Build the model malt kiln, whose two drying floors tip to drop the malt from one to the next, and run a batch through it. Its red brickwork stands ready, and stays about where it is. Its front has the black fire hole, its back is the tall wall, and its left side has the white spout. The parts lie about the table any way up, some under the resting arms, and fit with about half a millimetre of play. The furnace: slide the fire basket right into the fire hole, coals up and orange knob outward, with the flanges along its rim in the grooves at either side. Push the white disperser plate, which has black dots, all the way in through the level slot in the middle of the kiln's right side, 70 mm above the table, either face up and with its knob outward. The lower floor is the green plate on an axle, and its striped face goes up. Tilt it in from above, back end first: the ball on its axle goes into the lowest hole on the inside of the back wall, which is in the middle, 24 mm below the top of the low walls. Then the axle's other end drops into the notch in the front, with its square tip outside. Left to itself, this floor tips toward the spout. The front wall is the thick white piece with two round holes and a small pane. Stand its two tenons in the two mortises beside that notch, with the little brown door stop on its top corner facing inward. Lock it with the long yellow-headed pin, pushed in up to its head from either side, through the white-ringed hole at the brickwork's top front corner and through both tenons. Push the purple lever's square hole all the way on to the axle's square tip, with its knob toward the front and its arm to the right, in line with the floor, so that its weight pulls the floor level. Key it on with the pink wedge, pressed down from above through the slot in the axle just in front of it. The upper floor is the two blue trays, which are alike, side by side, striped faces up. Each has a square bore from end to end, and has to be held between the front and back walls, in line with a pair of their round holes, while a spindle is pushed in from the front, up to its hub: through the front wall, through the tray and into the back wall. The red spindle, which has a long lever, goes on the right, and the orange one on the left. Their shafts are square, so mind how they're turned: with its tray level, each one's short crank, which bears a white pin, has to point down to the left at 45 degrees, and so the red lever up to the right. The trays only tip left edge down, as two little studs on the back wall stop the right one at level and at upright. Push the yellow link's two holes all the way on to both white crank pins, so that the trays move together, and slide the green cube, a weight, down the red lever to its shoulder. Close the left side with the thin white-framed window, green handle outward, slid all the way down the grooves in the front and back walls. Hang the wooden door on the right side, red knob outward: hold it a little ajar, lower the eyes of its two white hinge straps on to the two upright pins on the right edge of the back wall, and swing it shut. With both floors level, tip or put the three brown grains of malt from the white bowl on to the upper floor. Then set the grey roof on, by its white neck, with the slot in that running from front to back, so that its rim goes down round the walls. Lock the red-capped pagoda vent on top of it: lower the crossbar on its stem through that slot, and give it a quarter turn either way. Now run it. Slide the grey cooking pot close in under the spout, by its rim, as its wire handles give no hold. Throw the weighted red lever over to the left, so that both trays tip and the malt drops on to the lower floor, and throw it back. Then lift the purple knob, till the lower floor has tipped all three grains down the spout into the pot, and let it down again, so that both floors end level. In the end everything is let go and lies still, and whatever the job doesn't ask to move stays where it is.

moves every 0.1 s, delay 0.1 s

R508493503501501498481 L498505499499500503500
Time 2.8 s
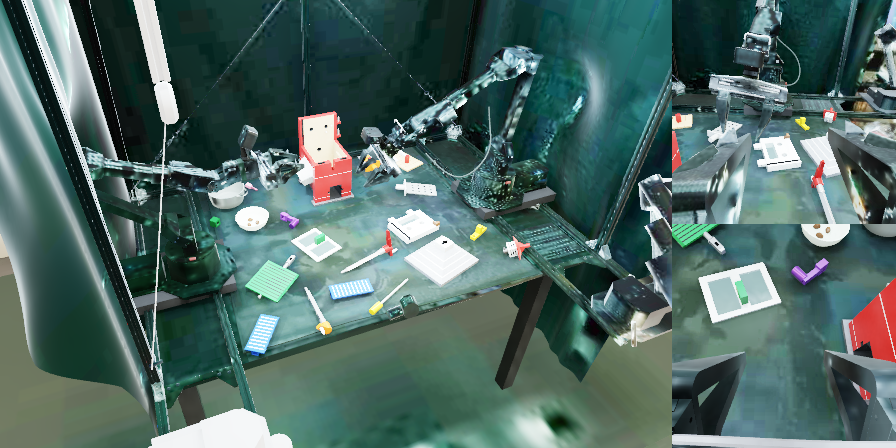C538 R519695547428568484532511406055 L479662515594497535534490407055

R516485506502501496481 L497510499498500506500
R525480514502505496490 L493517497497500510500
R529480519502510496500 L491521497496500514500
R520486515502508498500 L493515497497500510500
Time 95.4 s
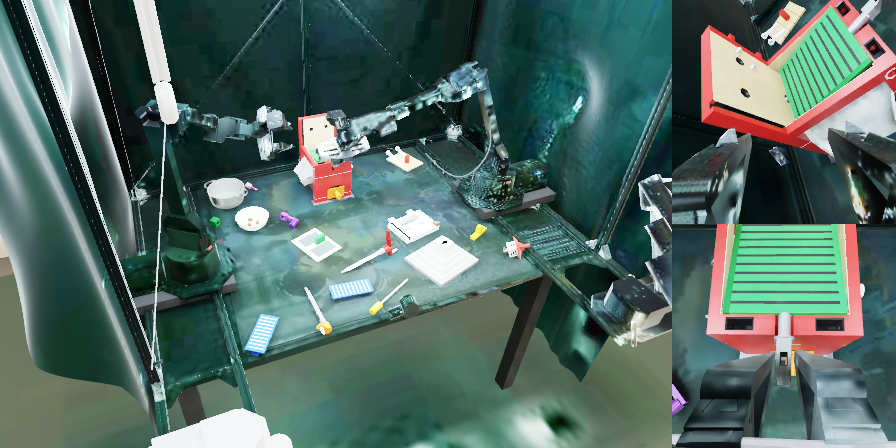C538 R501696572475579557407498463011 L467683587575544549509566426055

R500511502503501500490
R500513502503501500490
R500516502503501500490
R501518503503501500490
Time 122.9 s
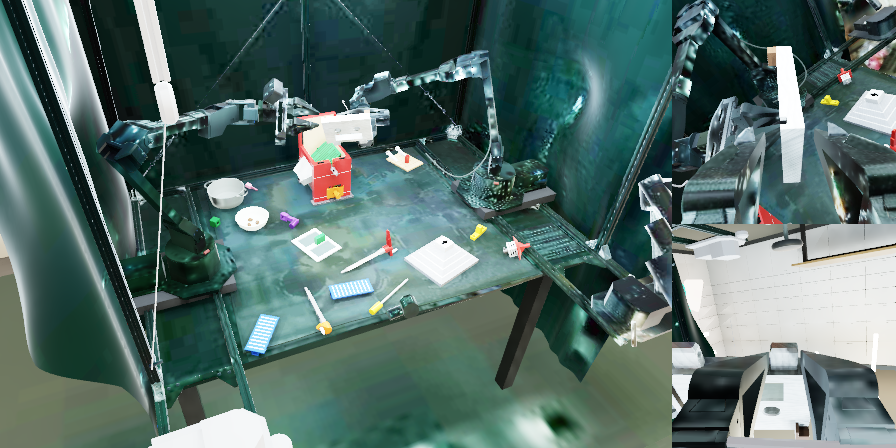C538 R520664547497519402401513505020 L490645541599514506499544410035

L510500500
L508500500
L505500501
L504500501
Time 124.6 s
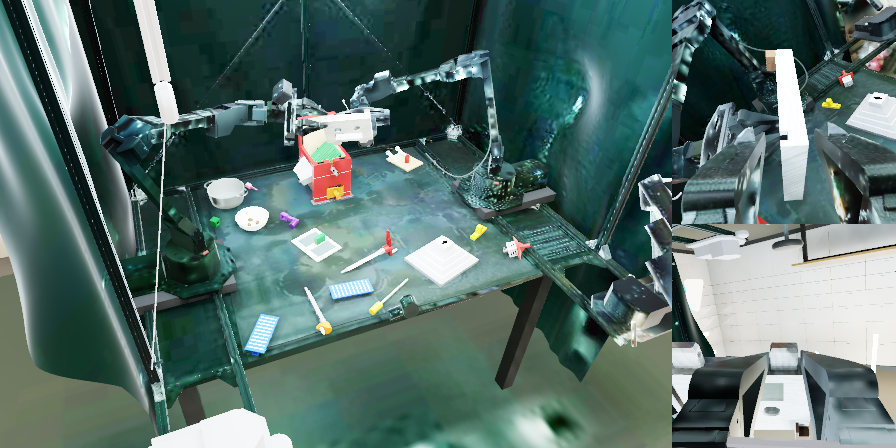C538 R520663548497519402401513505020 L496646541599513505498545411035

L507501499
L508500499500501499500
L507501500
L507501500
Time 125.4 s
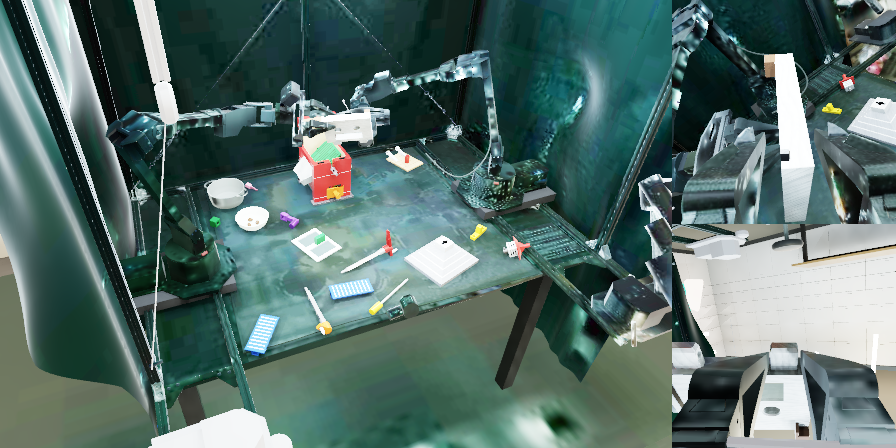C538 R520663548497519402401513505020 L501647541599512504498545411035

L508500499500500499500
L508500499
L508500499
L508500500
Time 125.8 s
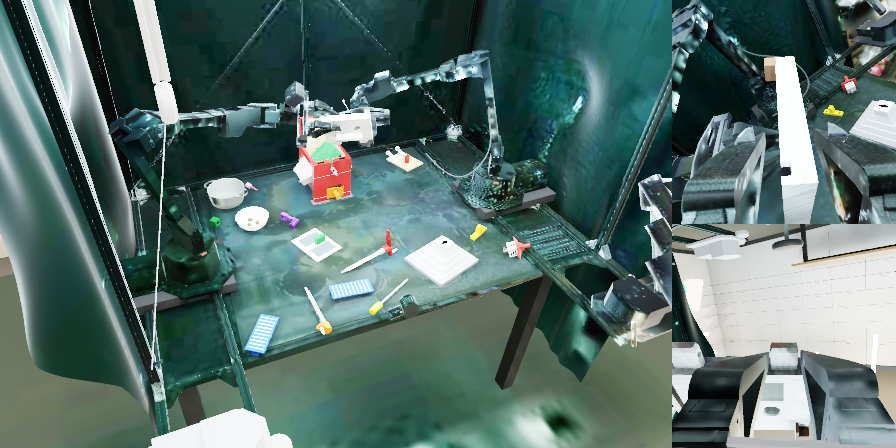C538 R520663548497519402401513505020 L504647542599512504499545411035

L505500500
L502500499
hold
hold
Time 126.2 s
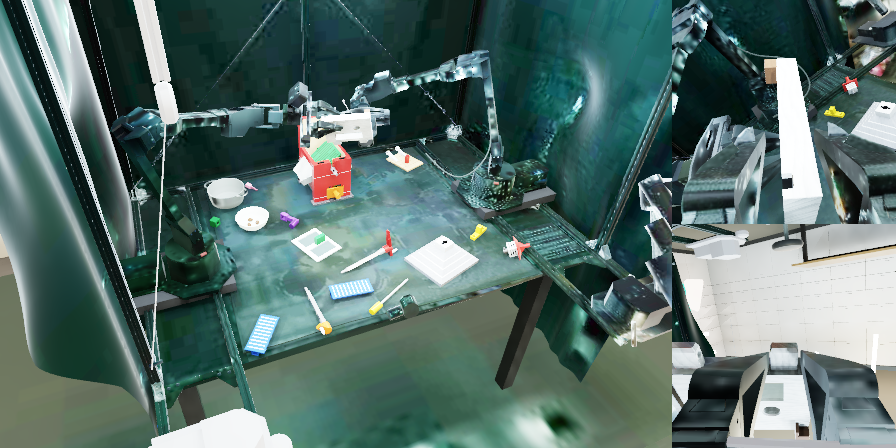C538 R520663548497519402401513505020 L505648542599512504499544410035

L500499499500501500464
L500499500500500500464
L500500499500500500479
L500500500501500500483
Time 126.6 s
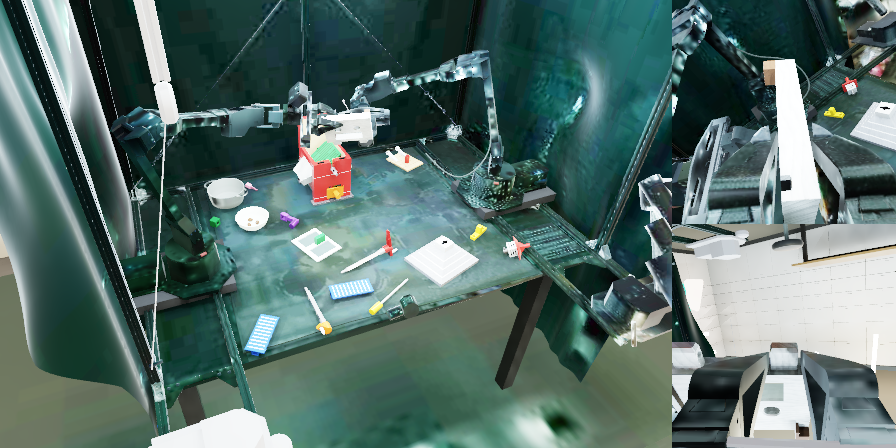C538 R520663548497519402401513505020 L505647542599512504498545411018

L500500500500500500483
L500500499500500500483
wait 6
R500500499500500500514
R500500499500500500514
R500500500500500500512
hold
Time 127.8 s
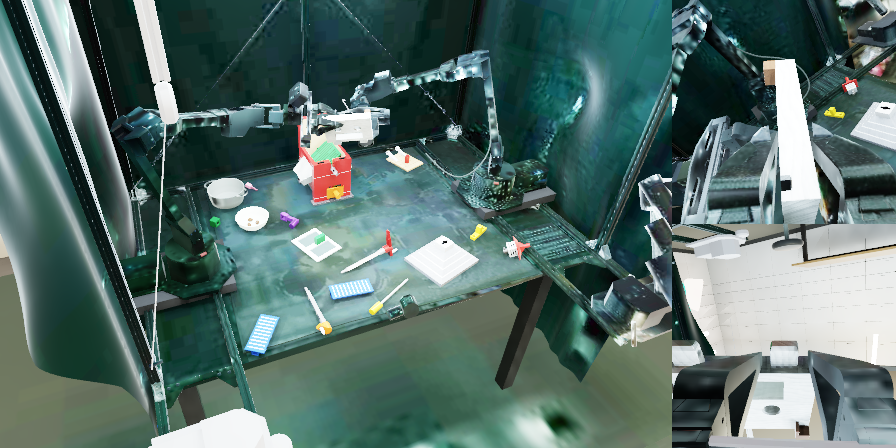C538 R520663547497519402401513505033 L505647541599512504498545411018

hold
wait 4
R500499507
R500498513
R500499512
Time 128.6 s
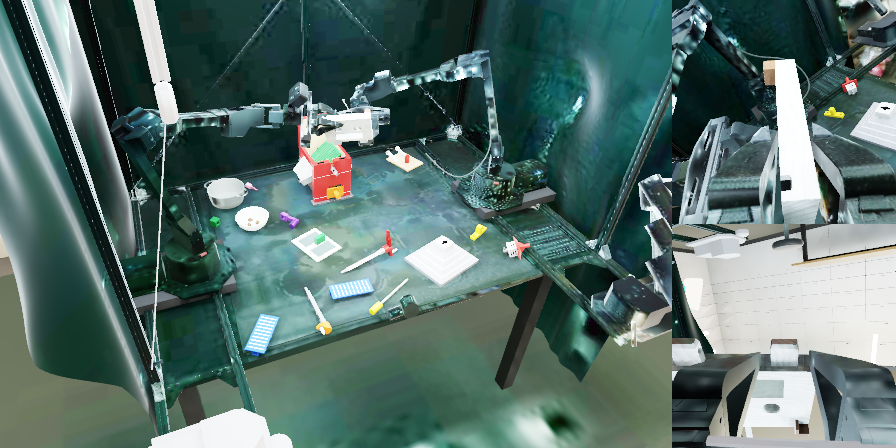C538 R520662549497519402401512505033 L505647541599512504499545411018

R500501512
R501502511
R501502511
R500503509
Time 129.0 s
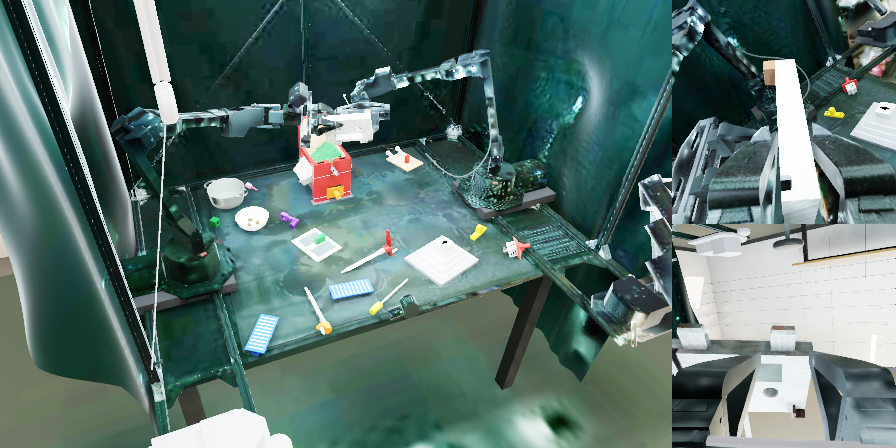C538 R520661553497519402401511505033 L505647541599512504499545411018

R499504508
R499504508
R499504509
R499503510
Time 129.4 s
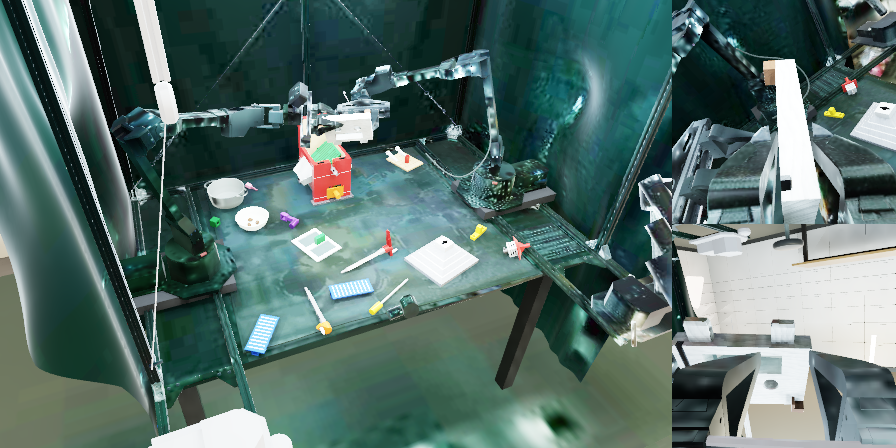C538 R520660555497519402401511505033 L505647541599512504498545411018

R499504509
R500504505
R499505502
R499505501
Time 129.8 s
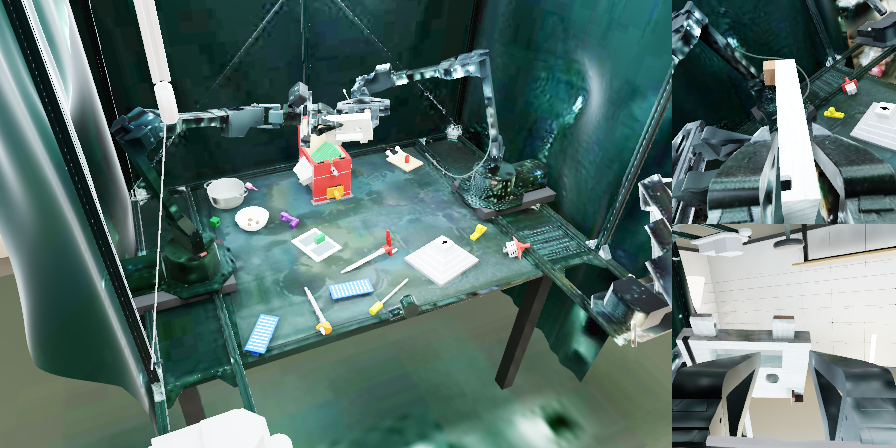C538 R520660557497519402401511505033 L505647541599512504498545411018

R499505501
R499505501
R500504501
R500503501
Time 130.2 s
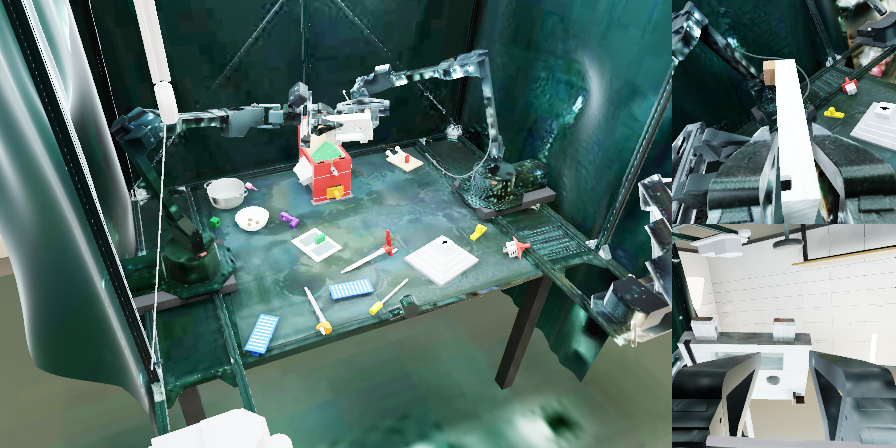C538 R520661557497519402401512505033 L505647541599512504498545411018

hold
hold
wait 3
R505498499503501500500
R509497498507502501500
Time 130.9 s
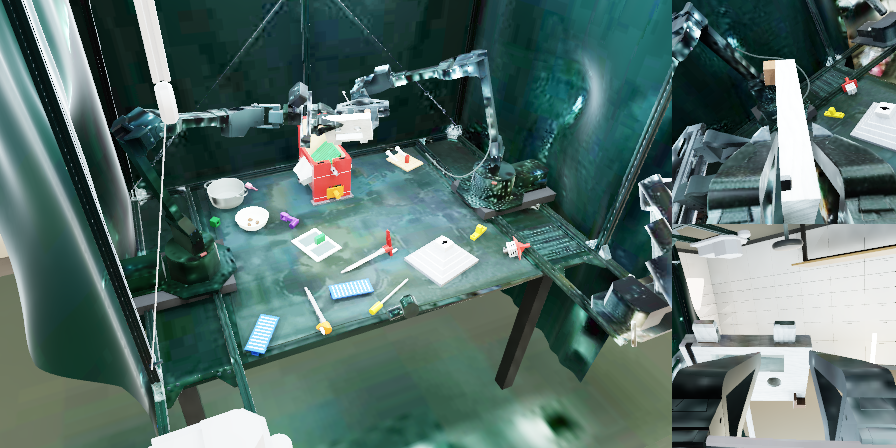C538 R520662557497520402401513505033 L505647541599512504498545411018

R518495497513503504500
R525493496517504505500
R529494498519505506500 L498504508497498500490
R530496500520505507500 L496508517494495501490
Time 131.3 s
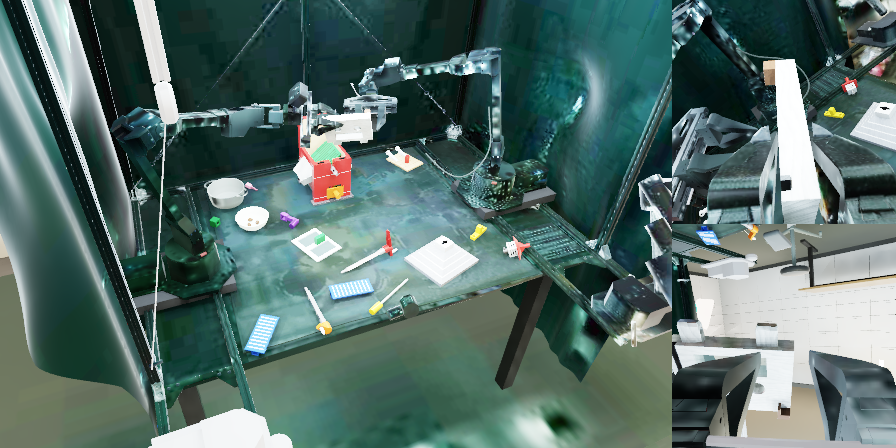C538 R527660557492537407401507511033 L505647542599512504499545411018

R529499502519505507500 L493512529490491502490
R528501502518505507500 L492517537486489502490
R521503502513504505500 L493514531489491502490
R520504503513504505500 L493513532489491502490
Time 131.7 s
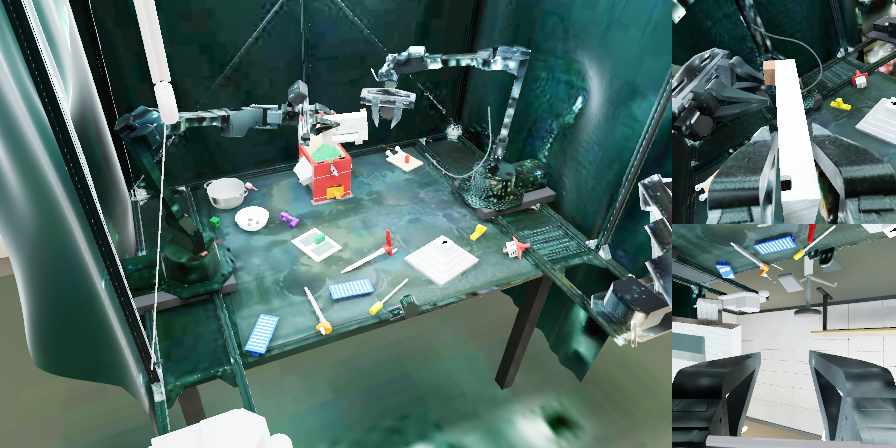C538 R536659558483554418402496518033 L502653551598515513508533406018

R521505505514504506500 L493513536488489502490
R518504505512503505500 L494510532490490501490
R518506506513503505500 L493511534489490501490
R521508507514504506500 L493512536488490501490
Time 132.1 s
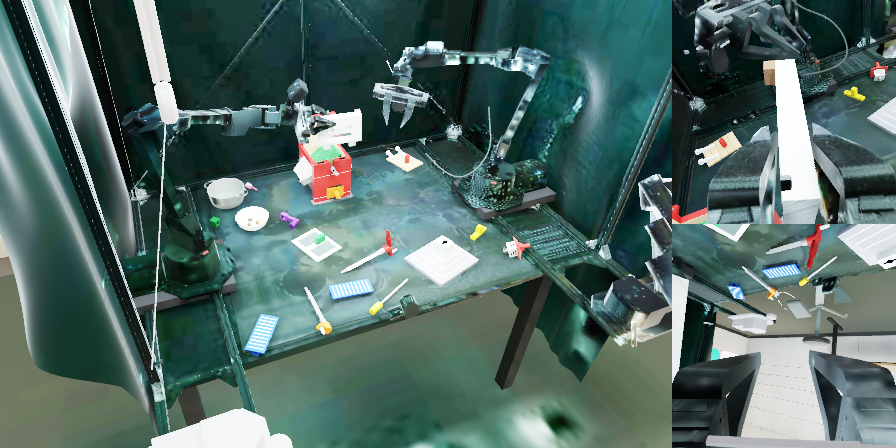C538 R542659559475565428403487521033 L500658561596520522518519404018

R518507506512503505500 L493510533490491502490
R517507508513503505500 L492513532490490502490
R518509510514504506500 L492517534490490502490
R517508509512503505500 L493516532491491501490
